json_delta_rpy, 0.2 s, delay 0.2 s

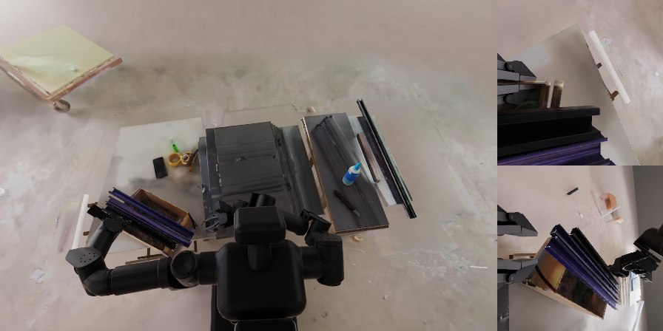R 247 207 49, -16 83 -53, 99 14 -7, 34. L 292 699 -49, 21 42 -88, 87 -49 -2, 5. Camera -144 43 1265, 50 -3 -86, -5 -100 0

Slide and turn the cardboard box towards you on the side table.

{"right": {"grip": 0.31}, "left": {"position": {"x": 4.1, "y": 9.8, "z": 1.3}, "rotation": {"roll": 0.0, "pitch": -0.1, "yaw": -0.9}, "grip": 0.00}}
